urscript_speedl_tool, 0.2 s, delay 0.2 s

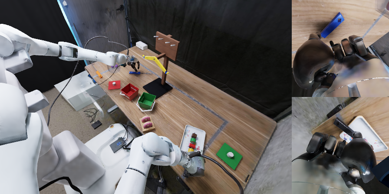R 217 683 153, 6 99 13, -91 -1 42, 40, tips -25 -136 245, -24 -189 246, -5 -142 145, 21 -138 143, 37 -147 131. L -87 706 927, 19 98 -2, 7 1 100, 39, tips -44 143 232, -45 193 230, -20 155 132, 0 156 130, 15 166 116. Camera 750, -1 76 65, 100 1 0

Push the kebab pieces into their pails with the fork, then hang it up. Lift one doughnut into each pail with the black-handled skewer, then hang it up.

speedl(in_tool([-0.002, 0.002, 0.048, 0.00, 0.00, 0.00]), a=5) # right
rq_move(173) # right
set_thumb([0.000, 0.000, 0.000]) # right
set_index([0.000, 0.000, 0.000]) # right
set_middle([0.000, 0.000, 0.000]) # right
set_ring([0.000, 0.000, 0.000]) # right
set_little([0.000, 0.000, 0.000]) # right
speedl(in_tool([0.006, -0.001, 0.046, 0.02, 0.00, -0.01]), a=5) # left
rq_move(173) # left
set_thumb([0.000, 0.000, 0.000]) # left
set_index([0.000, 0.000, 0.000]) # left
set_middle([0.000, 0.000, 0.000]) # left
set_ring([0.000, 0.000, 0.000]) # left
set_little([0.000, 0.000, 0.000]) # left
